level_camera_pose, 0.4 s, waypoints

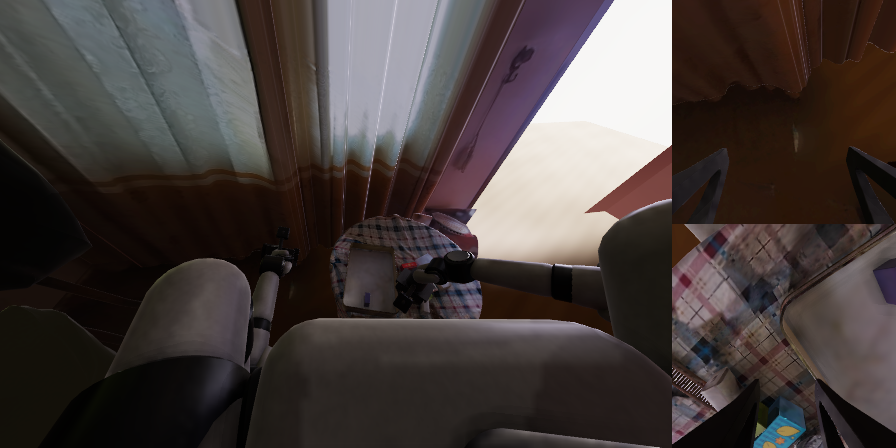R 244 639 271, -8 99 -7, -74 -1 67, 41. L -221 644 464, -14 69 71, 97 22 -3, 89. Base. Camera 722, 0 72 70, 100 0 0
R561660318492599493426499567041 L445661366486569571597522497089 B500500500

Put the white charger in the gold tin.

R578660317499600500404499527041 L445661366486569571597522497090
